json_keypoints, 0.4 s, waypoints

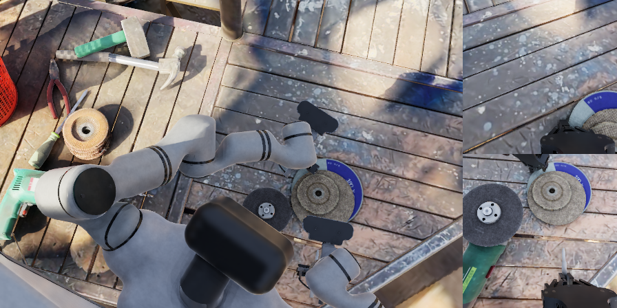R 207 -136 56, 14 6 -99, 42 -91 0, 9. L 429 38 10, 26 1 -97, -2 -100 -1, 0. Camera -74 -106 1360, 29 21 -93, 58 -81 0
{"right": {"points": [190.4, -143.1, 174.2, 200.7, -122.7, 55.5, 213.0, -149.2, 55.6]}, "left": {"points": [398.4, 37.0, 125.6, 428.8, 27.7, 9.5, 429.2, 47.7, 9.7]}}

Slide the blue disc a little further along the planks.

{"right": {"points": [190.3, -143.3, 174.1, 202.6, -126.9, 55.5, 211.0, -145.1, 55.5]}, "left": {"points": [397.8, 35.3, 125.5, 429.0, 25.8, 9.6, 429.5, 45.8, 9.8]}}
